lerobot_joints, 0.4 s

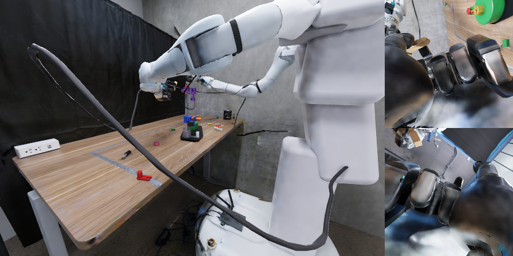R joints -25 -22 -9 -78 31 -1 60, 576 -36 440, -46 88 14, -88 -47 5, 28, tips -23 -142 244, -21 -180 244, -5 -143 145, 21 -137 143, 37 -147 131. L joints 13 59 51 -88 -62 11 -37, 581 87 315, -33 -94 7, 71 -30 -63, 7, tips -38 158 226, -39 176 224, -20 155 132, 0 156 130, 15 166 116. Camera 20 779 294, 52 -82 -26, -84 -54 0
{"right_j1.pos": -24.9, "right_j2.pos": -21.6, "right_j3.pos": -9.0, "right_j4.pos": -77.7, "right_j5.pos": 31.5, "right_j6.pos": -0.8, "right_j7.pos": 60.1, "right_grip.pos": 29, "right_thumb_x.pos": -22.6, "right_thumb_y.pos": -142.2, "right_thumb_z.pos": 243.9, "right_index_x.pos": -21.2, "right_index_y.pos": -179.8, "right_index_z.pos": 244.1, "right_middle_x.pos": -5.1, "right_middle_y.pos": -142.6, "right_middle_z.pos": 144.7, "right_ring_x.pos": 20.6, "right_ring_y.pos": -137.5, "right_ring_z.pos": 143.3, "right_little_x.pos": 36.7, "right_little_y.pos": -147.4, "right_little_z.pos": 131.1, "left_j1.pos": 12.8, "left_j2.pos": 59.1, "left_j3.pos": 51.1, "left_j4.pos": -87.7, "left_j5.pos": -61.9, "left_j6.pos": 10.9, "left_j7.pos": -37.1, "left_grip.pos": 8, "left_thumb_x.pos": -38.3, "left_thumb_y.pos": 157.6, "left_thumb_z.pos": 225.7, "left_index_x.pos": -38.6, "left_index_y.pos": 175.6, "left_index_z.pos": 224.4, "left_middle_x.pos": -19.8, "left_middle_y.pos": 154.7, "left_middle_z.pos": 132.4, "left_ring_x.pos": 0.2, "left_ring_y.pos": 155.8, "left_ring_z.pos": 130.3, "left_little_x.pos": 14.7, "left_little_y.pos": 165.9, "left_little_z.pos": 115.8}

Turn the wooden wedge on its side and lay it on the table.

{"right_j1.pos": -24.9, "right_j2.pos": -21.6, "right_j3.pos": -9.0, "right_j4.pos": -77.7, "right_j5.pos": 31.5, "right_j6.pos": -0.8, "right_j7.pos": 60.1, "right_grip.pos": 32, "right_thumb_x.pos": -22.5, "right_thumb_y.pos": -142.2, "right_thumb_z.pos": 243.9, "right_index_x.pos": -21.2, "right_index_y.pos": -179.7, "right_index_z.pos": 244.0, "right_middle_x.pos": -5.0, "right_middle_y.pos": -142.4, "right_middle_z.pos": 144.9, "right_ring_x.pos": 20.5, "right_ring_y.pos": -137.6, "right_ring_z.pos": 143.2, "right_little_x.pos": 36.6, "right_little_y.pos": -147.5, "right_little_z.pos": 131.0, "left_j1.pos": 16.9, "left_j2.pos": 63.8, "left_j3.pos": 51.1, "left_j4.pos": -90.1, "left_j5.pos": -55.9, "left_j6.pos": 5.1, "left_j7.pos": -31.1, "left_grip.pos": 0, "left_thumb_x.pos": -38.5, "left_thumb_y.pos": 156.9, "left_thumb_z.pos": 226.1, "left_index_x.pos": -38.7, "left_index_y.pos": 175.8, "left_index_z.pos": 224.5, "left_middle_x.pos": -19.8, "left_middle_y.pos": 154.7, "left_middle_z.pos": 132.4, "left_ring_x.pos": 0.2, "left_ring_y.pos": 155.7, "left_ring_z.pos": 130.3, "left_little_x.pos": 14.7, "left_little_y.pos": 165.9, "left_little_z.pos": 115.8}
